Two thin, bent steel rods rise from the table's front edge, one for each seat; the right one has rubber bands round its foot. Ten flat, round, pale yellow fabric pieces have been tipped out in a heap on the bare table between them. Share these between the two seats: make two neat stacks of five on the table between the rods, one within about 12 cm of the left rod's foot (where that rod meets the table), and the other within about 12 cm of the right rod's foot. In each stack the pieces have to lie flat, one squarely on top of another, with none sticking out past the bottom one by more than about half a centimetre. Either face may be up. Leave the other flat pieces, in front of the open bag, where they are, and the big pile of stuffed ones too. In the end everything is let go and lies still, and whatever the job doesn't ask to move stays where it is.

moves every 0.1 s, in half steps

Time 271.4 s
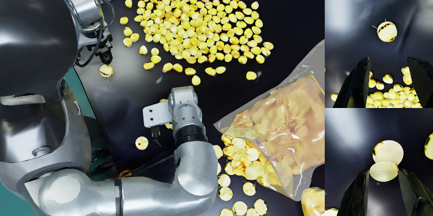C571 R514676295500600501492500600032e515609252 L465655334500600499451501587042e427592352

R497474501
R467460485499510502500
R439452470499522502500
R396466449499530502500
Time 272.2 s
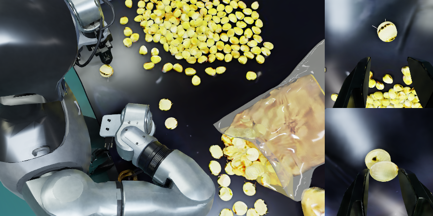C571 R490672283499600499516501599032e514613250 L465655334500600499451501587042e427592352

R488518488499508497500
R502512496
R501508498
R498504499
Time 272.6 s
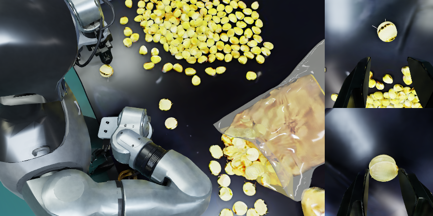C571 R490674282500600499518501598032e513615250 L465655334500600499451501587042e427592352

hold
hold
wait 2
R498500499502500501514
R498500499502500501510
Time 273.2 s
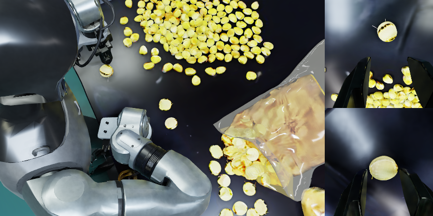C571 R489674282500600499518501598039e513616250 L465655334500600499451501587042e427592352

R498500499500500500505
hold
hold
hold
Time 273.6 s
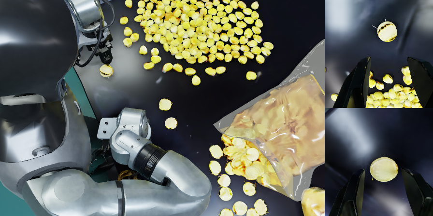C571 R489674282500600499518501598042e513615250 L465655334500600499451501587042e427592352

R502486501
R502474501
R525462518
R550460531
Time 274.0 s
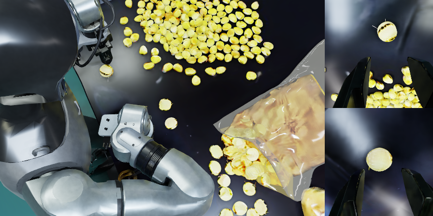C571 R492670284502600500519500598042e514613250 L465655334500600499451501587042e427592352

R580468551
R595476567
R585484560e504464515
R568486548e502470521
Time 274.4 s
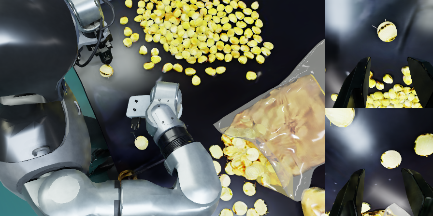C571 R508666293502600499519501598042e516607250 L465655334500600499451501587042e427592352

R533492528
R512498512
R500496504
R498496505
